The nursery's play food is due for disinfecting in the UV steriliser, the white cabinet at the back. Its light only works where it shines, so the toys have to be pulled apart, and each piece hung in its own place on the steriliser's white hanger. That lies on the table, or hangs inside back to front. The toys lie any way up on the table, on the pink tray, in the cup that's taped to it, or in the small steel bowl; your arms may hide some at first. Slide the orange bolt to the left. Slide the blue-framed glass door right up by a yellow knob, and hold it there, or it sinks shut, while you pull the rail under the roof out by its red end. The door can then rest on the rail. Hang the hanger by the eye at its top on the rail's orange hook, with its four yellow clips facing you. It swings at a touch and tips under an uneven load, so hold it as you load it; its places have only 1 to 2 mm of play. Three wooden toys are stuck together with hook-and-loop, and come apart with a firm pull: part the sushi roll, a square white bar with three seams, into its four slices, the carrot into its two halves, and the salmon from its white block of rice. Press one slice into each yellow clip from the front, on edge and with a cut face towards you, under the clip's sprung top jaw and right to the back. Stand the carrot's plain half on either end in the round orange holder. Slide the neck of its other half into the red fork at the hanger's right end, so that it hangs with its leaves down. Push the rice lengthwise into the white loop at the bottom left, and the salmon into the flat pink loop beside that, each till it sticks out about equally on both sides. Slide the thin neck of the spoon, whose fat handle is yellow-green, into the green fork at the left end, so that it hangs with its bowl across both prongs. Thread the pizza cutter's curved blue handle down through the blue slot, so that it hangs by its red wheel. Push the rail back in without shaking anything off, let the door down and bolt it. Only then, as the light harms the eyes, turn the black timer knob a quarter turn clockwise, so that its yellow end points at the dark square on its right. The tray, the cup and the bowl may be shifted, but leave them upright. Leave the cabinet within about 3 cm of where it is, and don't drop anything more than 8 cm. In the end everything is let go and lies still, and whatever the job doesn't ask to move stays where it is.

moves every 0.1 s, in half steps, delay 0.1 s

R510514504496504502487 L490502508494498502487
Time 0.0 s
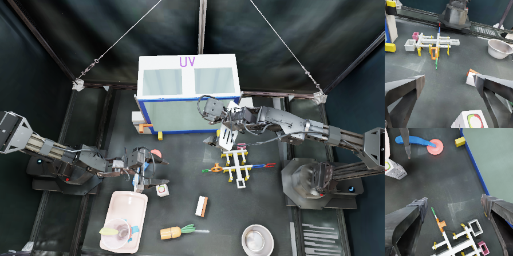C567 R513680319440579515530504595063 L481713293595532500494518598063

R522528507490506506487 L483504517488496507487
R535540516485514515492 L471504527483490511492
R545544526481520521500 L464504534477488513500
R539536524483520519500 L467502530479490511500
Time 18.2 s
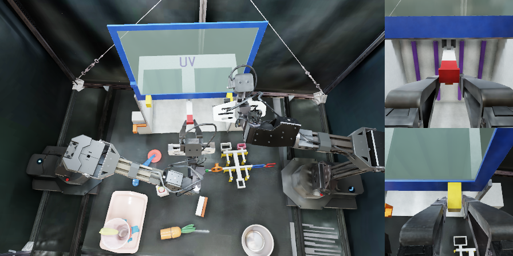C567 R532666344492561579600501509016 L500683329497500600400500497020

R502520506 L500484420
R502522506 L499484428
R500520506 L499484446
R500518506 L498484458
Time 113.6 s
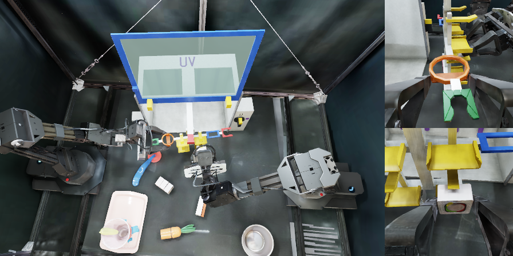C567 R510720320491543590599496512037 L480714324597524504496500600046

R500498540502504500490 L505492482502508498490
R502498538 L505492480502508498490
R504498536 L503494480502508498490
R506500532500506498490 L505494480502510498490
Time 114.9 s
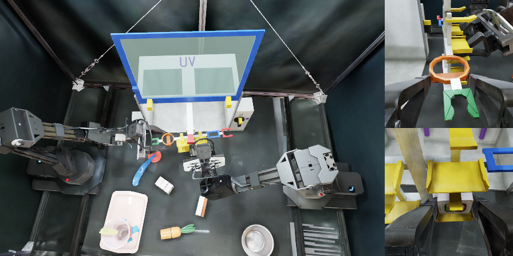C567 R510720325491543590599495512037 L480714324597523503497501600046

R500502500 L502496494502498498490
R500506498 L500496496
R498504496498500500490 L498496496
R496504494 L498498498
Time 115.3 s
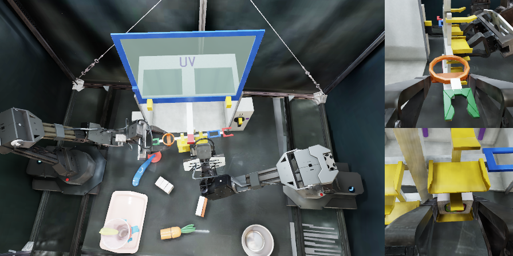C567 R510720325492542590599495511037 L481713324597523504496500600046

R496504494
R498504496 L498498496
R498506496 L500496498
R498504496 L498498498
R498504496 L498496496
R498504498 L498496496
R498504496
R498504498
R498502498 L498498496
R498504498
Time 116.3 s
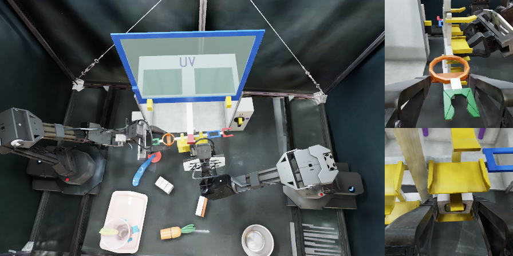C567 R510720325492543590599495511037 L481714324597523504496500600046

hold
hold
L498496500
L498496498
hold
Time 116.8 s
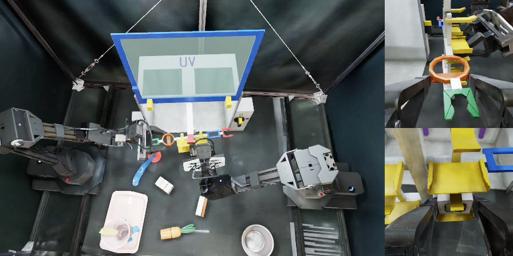C567 R510720325492543590599496511037 L481714324597523503496500600046

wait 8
L502496500
R502500500500500500516 L502498500500498500517
R502502500500500500516 L502498498500498500517
R502502500500500500513 L500500500500498500515
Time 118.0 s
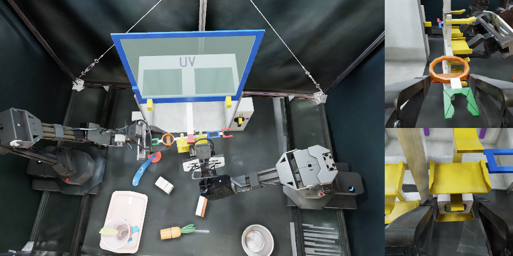C567 R509720325492543590599495511049 L481712324598521504496500600059

L500510500
R500498496 L500512500
R502498494 L500508500
R501498474 L498486500
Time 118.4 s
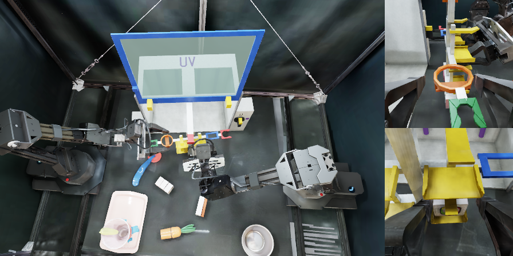C567 R510721325492543590599495511051 L481711324598520504496500600061

R502498454500496500500 L498466500
R493502428500486502512 L487452489
R482504417502478504512 L477448477500502506500
R485504435502480504507 L479464477500502506500
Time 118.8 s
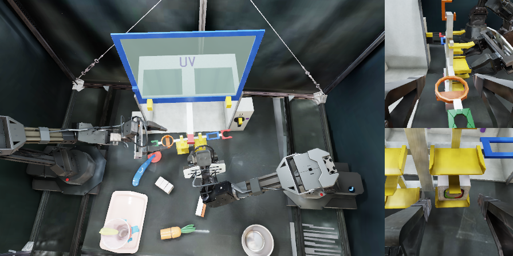C567 R509721315487544589599495516061 L478701322598520504496501600061

R481508443502476504500 L474478465502504508500
R477512447502474504500 L466490452500506510500
R473516441502470506500 L457494438500506510500
R482510455502478504500 L470506459500504510500
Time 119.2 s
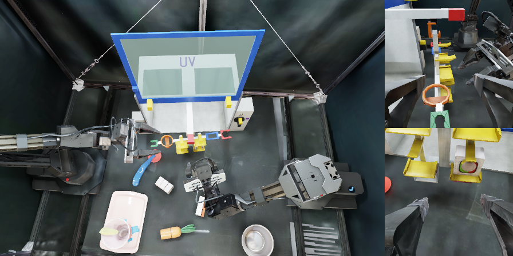C567 R505724306474543587595497530061 L473694314598520500500499600061

R482512457502478504500 L476526455501508512500
R478516457502474504500 L478542449501512516500
R474520449502468504500 L477550429501518516500
R471520447502468504500 L483566435503522518500
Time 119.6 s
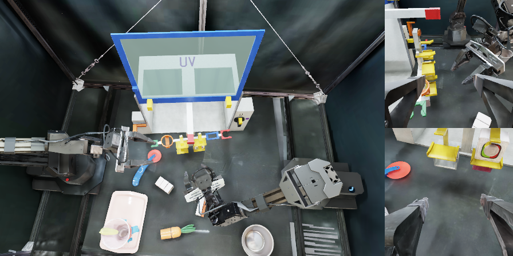C567 R502726299461541582590498543061 L468696304597523493508499600061

R471522447502466504500 L489582444503524520500
R470524449500468504500 L496590452503524520500
R468526452500466504500 L498596458503526520500
R466528454502466504500 L500604466505528520500
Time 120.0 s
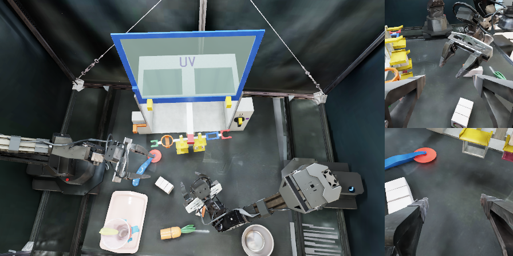C567 R496731290446540574581500559061 L468706294593529478524498597061

R464528456502468504500 L501604478505526520500
R462528456502468504500 L500604490505526520500
R460528456502468504500 L498606494503526520500
R462528462500470504500 L500596498503524518500
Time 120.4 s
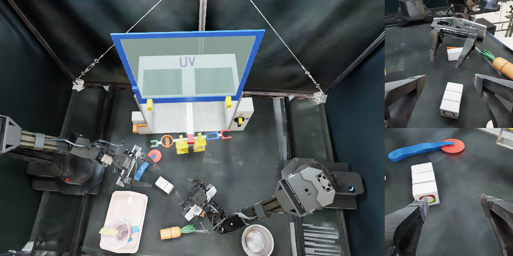C567 R489736284433538563568501573061 L468722290585538463540498591061

R475516471500478504500 L502566500501514512500
R483508485500488502500 L500556504502512510500
R490504490500492502500 L500554506502512510500
R490502492500494502500 L498554510502512510500
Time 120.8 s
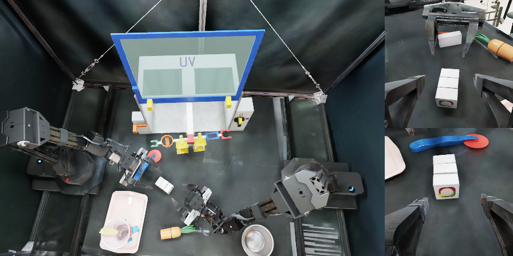C567 R486739279426538556561500579061 L468731290579541455549499587061

R490500494 L498550508502510510500
R492498496498496502500 L498542506502506510500
R490494494 L496538504500506510500
R492494496 L496534504500506508500
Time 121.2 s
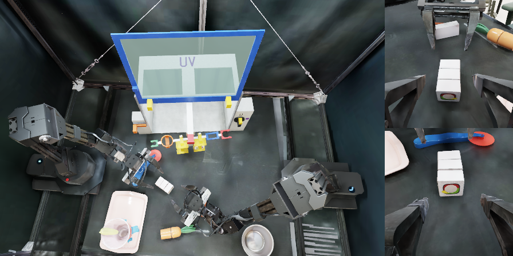C567 R485741278425538554558500581061 L468736290576544451554500584061

R492492498498498504500 L496528506502504506500
R494492498 L496528506502504506500
R494492500 L496530506502504508500
R496494502 L496528506500502508500
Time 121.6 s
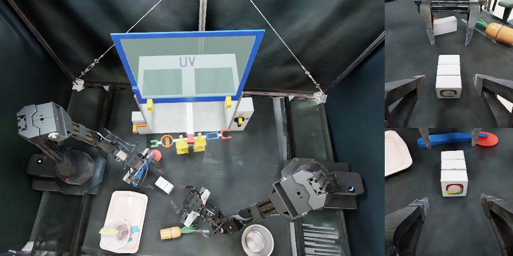C567 R485741278424538553557500582061 L469739291574544449557500582061

R498494502 L494526506502502506500
R498494500 L494520506
R498494502 L496516506
R498494502 L496516504500498506500
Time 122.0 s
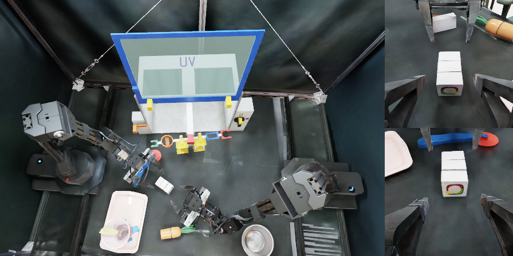C567 R485741278424538553557500582061 L468740291573545448558500582061

R498494502 L496516504500498506500
R498494502 L496516504500498506500
R498492502 L494516502500498506500
R498494500 L494516502500498506500
R500494500 L494516502500498506500
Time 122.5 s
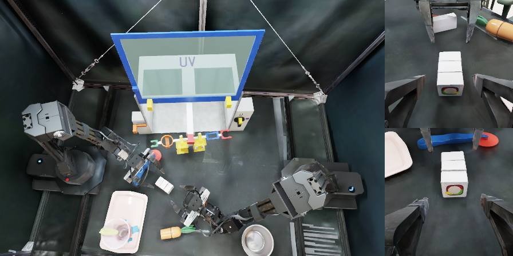C567 R484741278424538553557501582061 L469740291573545449557500582061

R500496500 L494516500500500506500
R500494498 L494516502500500506500
R500494500 L494516502500500506500
R500494498 L494516502500498506500
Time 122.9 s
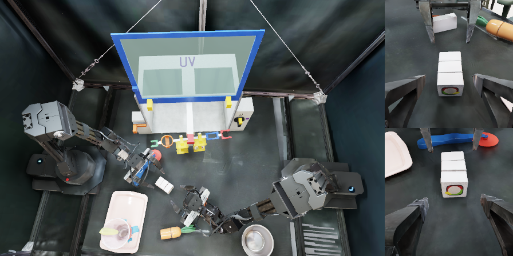C567 R484741278424538553557501582061 L469740291573545448558500582061

R500494500 L494516502500498506500
R500494500 L496514504500498506500
R500494500 L494516502500498506500
R500494500 L494516502500498506500
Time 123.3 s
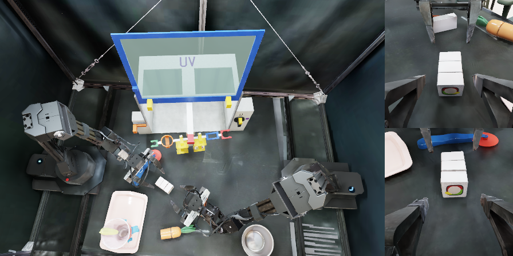C567 R484741278424538553557501582061 L469740291573545449558500582061

R500494500 L494516502500500506500
R500494500 L492516502500500506500
R500494500 L494516502500500506500
R498494500 L494516502500498506500
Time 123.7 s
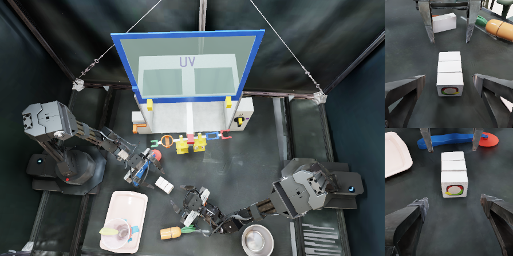C567 R484741278424538553557501582061 L469740291573545448558500581061

R500494500 L494516504500498506500
R500494500 L494516504500498506500
L494514502500498506500
R500494500 L494516502500498506500
R500494500 L494516504500498506500
R498494498 L494516502500498506500
L494516502500498506500
R500494500 L494516502500500506500
R500494500 L492516500500500506500
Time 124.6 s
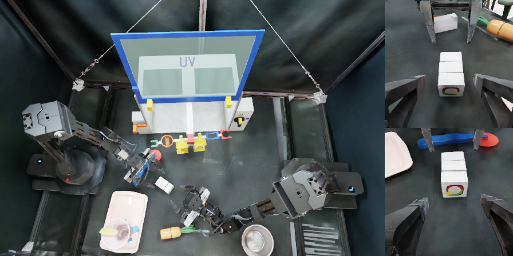C567 R484741278424538553557501582061 L469740291573545449557500582061

L492516502500500506500
R498494502 L494516502500498506500
R500496500 L494516504500498506500
R494500504 L494518502502498508500
R488502509 L492520502502498508500
R475510517502500502500 L492526502502498510500
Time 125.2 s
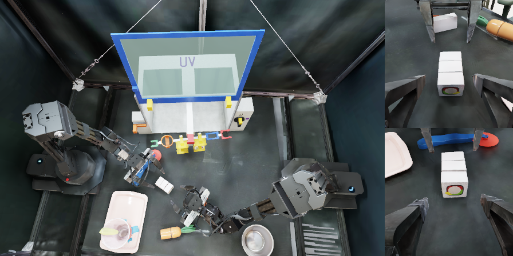C567 R484741278424538553557501582061 L469740291573545449557500582061

R463518526 L490528502502500510500
R461528528502502502500 L490534500503500512500
R461530528 L492534500503500512500
R473522517 L504536494502500510500
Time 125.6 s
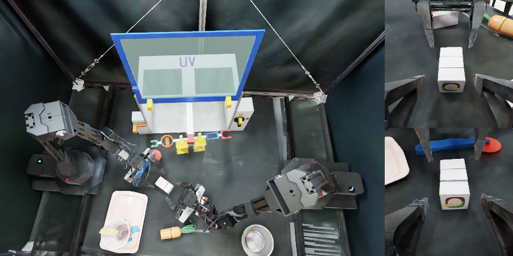C567 R478743283424536554558501582061 L468742292572547450557501582061

R482516509 L509536488502500510500
R490512502 L509534488502500508500
R492510502 L510530490502500506500
R494508498 L506528492502500506500
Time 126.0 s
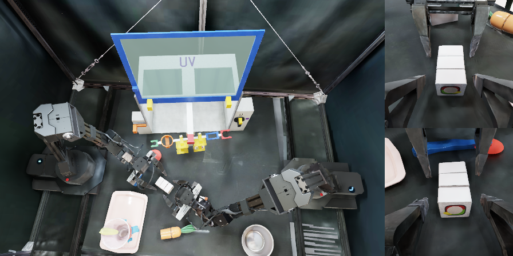C567 R477744284424536554558501582061 L471745290571548450557502582061

R496508500 L506526492502500506500
R496508500 L506524490502500506500
R496508500 L506524492502500506500
R496508500 L504524494502500506500
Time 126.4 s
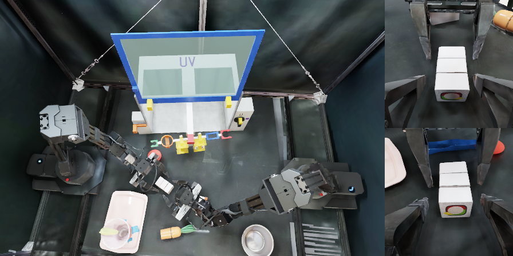C567 R477744284424536554558501582061 L473747288572548450557502582061

R496508500 L502524496502500506500
R496510500 L496522496502500506500
R496508500 L496518498
R498506500 L492518500502500506500
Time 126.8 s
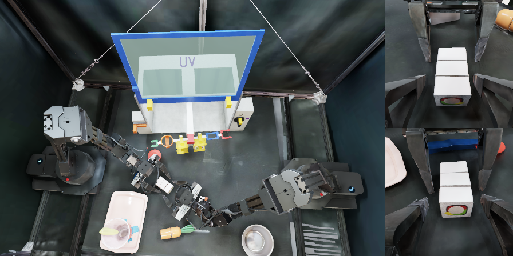C567 R476744284424536554558501582061 L474747287572549450556502583061

R498504502 L492518500502500506500
L492518500502500506500
L492516500500502506500
L492516500
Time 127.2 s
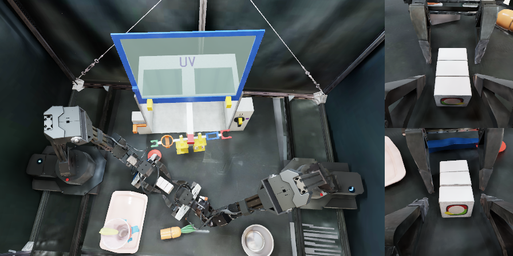C567 R476745284424536554558501582061 L474747287572549450557501582061

L492516500502500506500
L492516502500498506500
L492516502500498506500
L492516500502500506500
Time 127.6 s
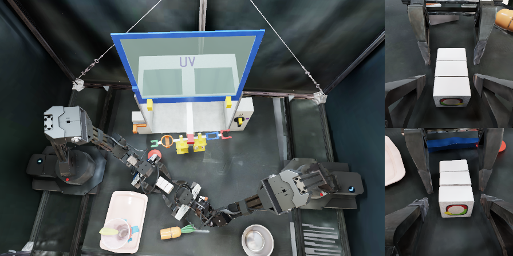C567 R476745284424536554558501582061 L474747287572548450557501582061

L492518500502500506500
L492518500502500506500
L492518502502500506500
L492516500500500506500
L490516500500500506500
L492516500502500506500
L492516500502500506500
L490516500502500506500
L490518502502500506500
L490518502502500506500
L490518500502500508500
L490518500500500508500
L490516500500500508500
L492516500500500506500
L494514500
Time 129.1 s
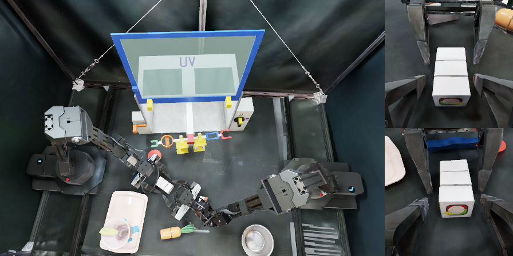C567 R476745284424536554558501582061 L474748287571549449557502582061

L494514502
R502500500500500500460 L492514500502500506460
R502500498500500500460 L492516502502500506460
R502502498500500500460 L492514502502500506460
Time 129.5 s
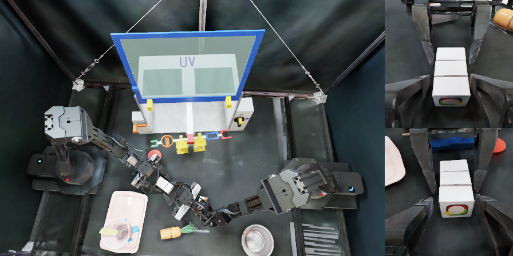C567 R476745284424536554558501581037 L474748287571549449558502582036

R498498498500500500464 L496514504502498504465
R498498500500500500464 L496514506502498504465
R498500500500500500464 L494514504502498506465
L494514504
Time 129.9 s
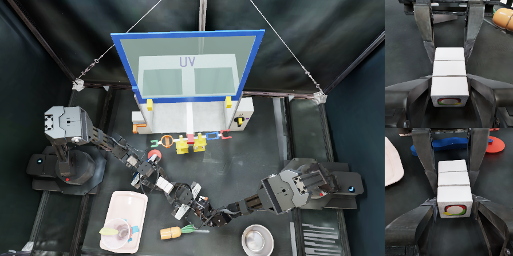C567 R476745284424536554559501581037 L474748287571549449558502582036

L494514504
R502500494 L494514504
R506498492 L494514504
R515498487 L494514504
R521496481 L494514504
R529490477 L494514504
R531484468 L492516502
R529462475500500500490 L488516501500500506490
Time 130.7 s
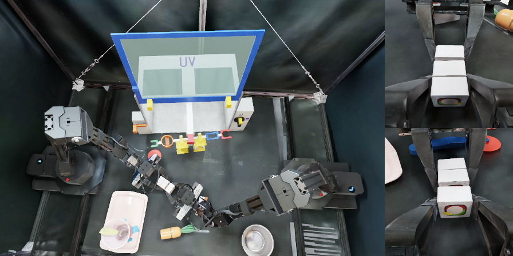C567 R479745283425536555559501581037 L475748287571549450557502582036

R521438485500502502490 L490516500500500506490
R524428505502516502490 L490514502
R531430517500528502490 L490516502502500506490
R535440522500538504490 L490516502502498506490
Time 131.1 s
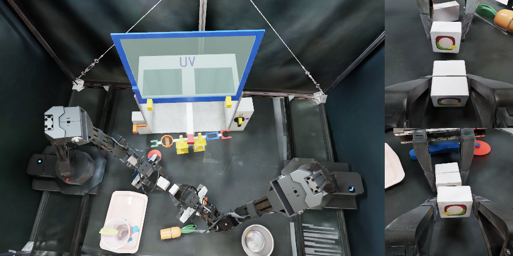C567 R484737284430536562566500575037 L475747287571548449557502582036

R531438525500542506490 L490516502502498506490
R527444529500544504490 L488516503500500506521
R524444531500544504490 L488516501502500506521
R518448539500544506490 L490514502502500506518
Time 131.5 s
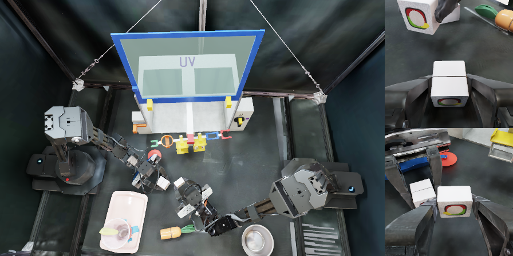C567 R489729290448534578583501555037 L475747287572548449557501582052

R516454547500546504490 L490514500502500508500
R517464557500546502490 L490492502500500506500
R517472565500548500490 L492472502
R513478565502540500490 L481452513502494504500
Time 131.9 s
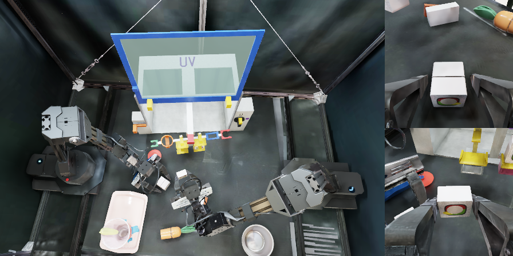C567 R492722298470533590595503530037 L475744287571548449557502582055

R509482564502532500490 L465446526502488502500
R506490544502520500490 L467466524502488504500
R501494526502510500490 L457478530502484502507
R499498514 L446480537502480502507
